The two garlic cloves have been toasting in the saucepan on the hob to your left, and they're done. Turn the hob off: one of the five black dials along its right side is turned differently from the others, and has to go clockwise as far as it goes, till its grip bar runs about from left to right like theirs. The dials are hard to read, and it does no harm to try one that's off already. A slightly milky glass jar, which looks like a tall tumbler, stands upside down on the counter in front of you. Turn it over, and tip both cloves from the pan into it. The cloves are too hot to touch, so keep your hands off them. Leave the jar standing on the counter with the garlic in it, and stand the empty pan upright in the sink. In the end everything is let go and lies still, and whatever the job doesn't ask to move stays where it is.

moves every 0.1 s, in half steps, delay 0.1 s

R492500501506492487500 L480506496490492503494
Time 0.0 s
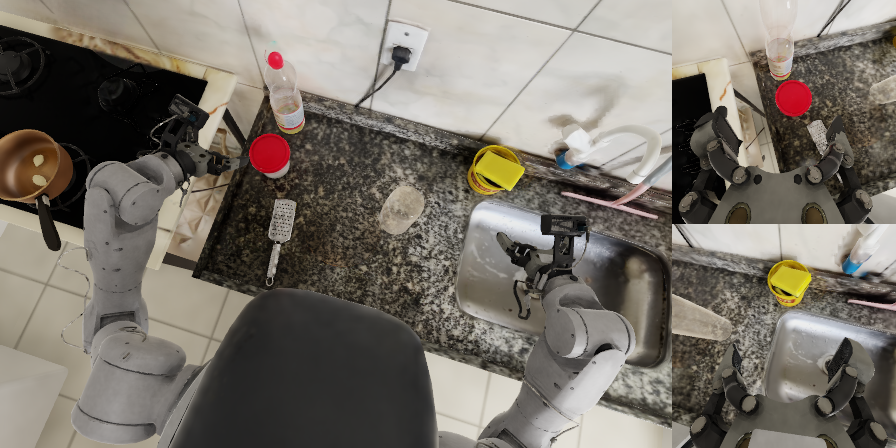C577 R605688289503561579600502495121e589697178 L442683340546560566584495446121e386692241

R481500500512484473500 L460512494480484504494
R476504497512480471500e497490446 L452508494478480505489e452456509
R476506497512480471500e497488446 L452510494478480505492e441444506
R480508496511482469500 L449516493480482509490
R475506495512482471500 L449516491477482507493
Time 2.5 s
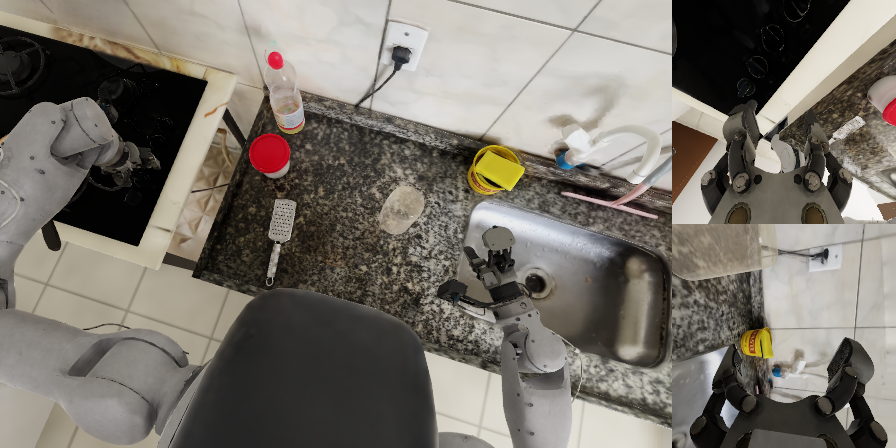C577 R578687289470513595504401515121e590682150 L387700329493599510591502542060e362634249

R479510500513484468500 L480516490503472503500e499456492
R480512502515488470500 L478516490504472505500e519374500
R478514503517492469500 L474520485502466506500e537324511
R478514503519494469500 L471522482503458510500e550302518
R478516505520494470500 L472518484505454515495e565284532
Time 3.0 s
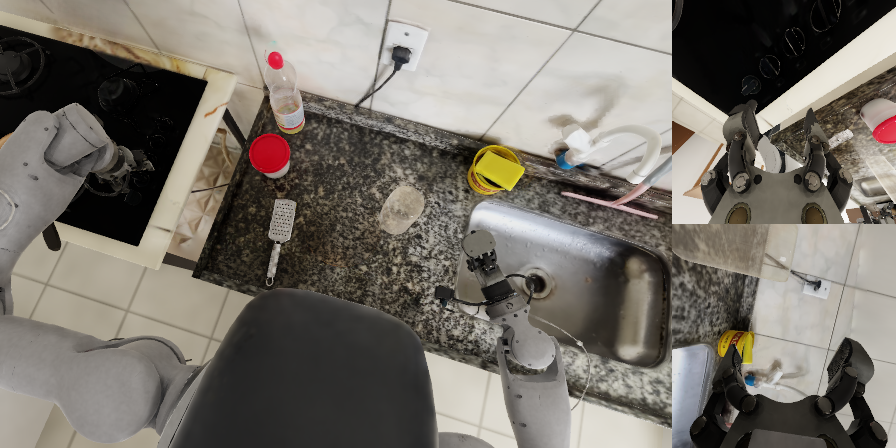C577 R572689290463508593474403498121e594680152 L382703328492599511582500558060e361635246

R478518505520496470500 L479516486507448517495e574270541
R478516505520496470500 L477514482504442524500e585260556
R478516505520496470500 L486514483504436526500e596252570
R481516506522498470500 L481514479502426531500e602248581
R481516506522496472500e519490519 L482512476497422537500e607248598
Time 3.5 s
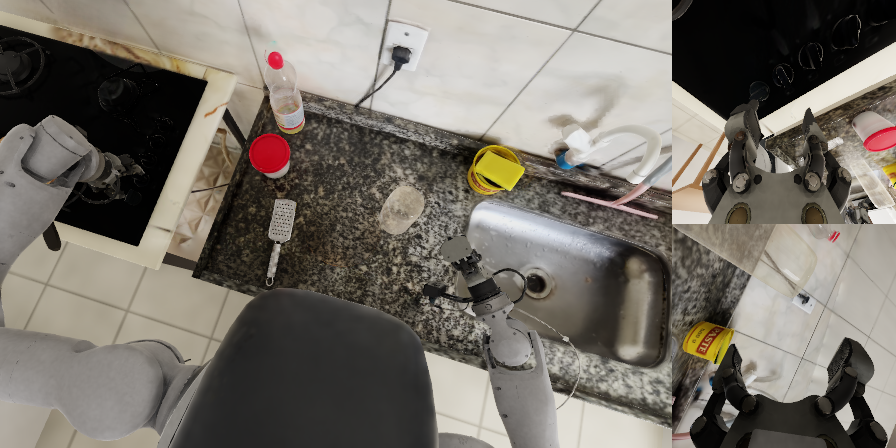C577 R566692291461502592447418479121e596679155 L376707326497599515573492568056e359634240

R481514506520496472500e578422546 L482512478498412539500e611248609
R478518505519496469500 L476512470483410543500e621246635
R475522502507490468500 L489510478481408544495e632242661
R497516499504496473500e568370594 L489510478476414548495e643234677
R520510498506502479500e545392576 L499510484474418548500e653226688
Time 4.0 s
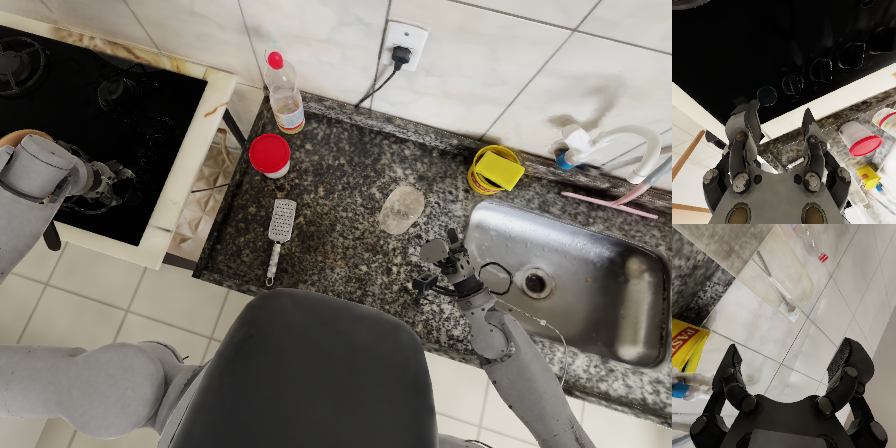C577 R558695293456496590436432465121e610665168 L371709325499597523561482577053e358634232

R528506497508506485500e533406569 L499510484474418548500e661216694
R532502496512506486500e528406575 L499510484474418548500e671208699
R523506499521504474500e521352674 L491514480474406550500e683204708
R513508500530502463500e491322757 L482520476474392550500e694198717
R508516499535500445500e476324770 L477528474469388554500e705196738
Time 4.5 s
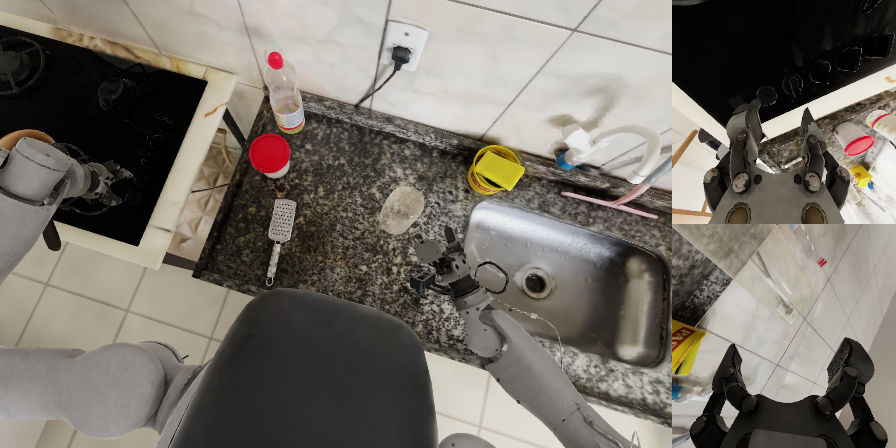C577 R555696294456492590435434462121e614654182 L370708324500597526557479579052e358633230

R526522496539500424500e456320768 L491530478467394555500e714192752
R548522491544500408500e443326746 L491530478467394555500e720188757
R563514492546498403500e435344704 L491530478467394555500e727184761
R559500495544496410500e435376651 L491530478467394555500e734182763
R534492500535492434500e449424596 L491530478467394555500e740178767
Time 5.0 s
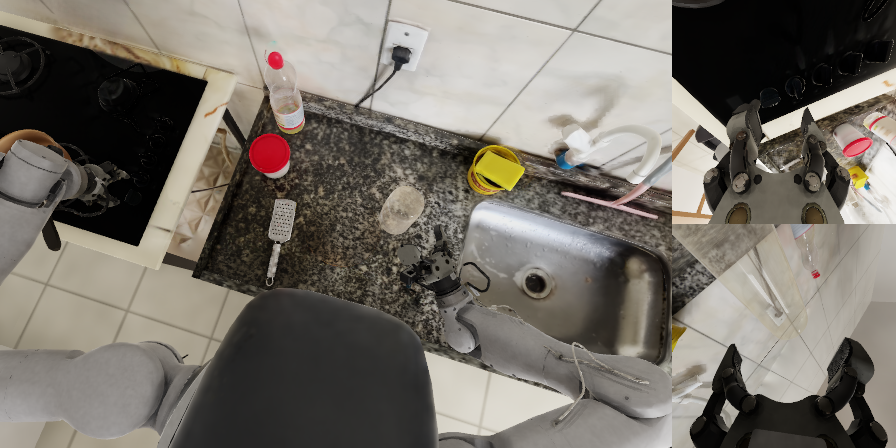C577 R552701294455488588419463454121e611642215 L369708324500597526556478580052e357633229

R501500502512492473500 L491530478467394555500e745176770
R490508501505496488500 L491530478467394555500e750174772
R490506501508498487500 L491530478467394555500e755172775
R490506501510498486500 L489530478467394555500e759170776
R488508502510498486500 L489530478467394555500e762168779
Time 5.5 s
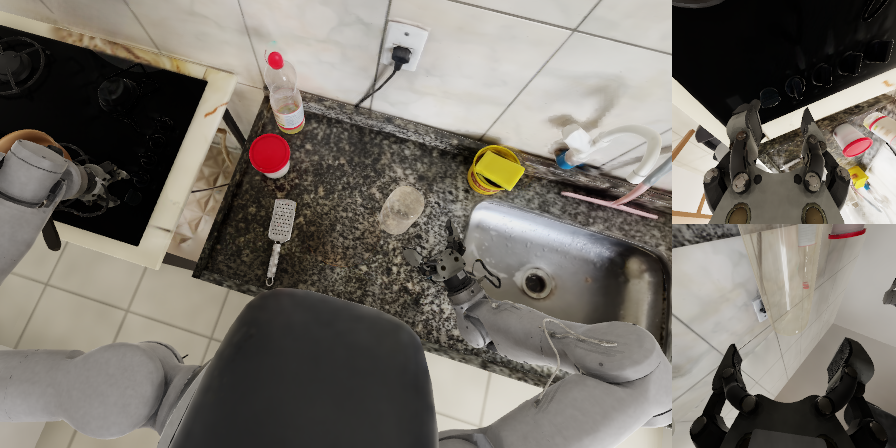C577 R553701294449488585415492448121e604634227 L369708324500597526556478580052e357633229

R490508501507498489500 L489530478467394555500e767166781
R494504500 L489530478467394555500e767166781
L489530478467394555500e767166781
L489530478467394555500e767166781
L489530478467394555500e767166781
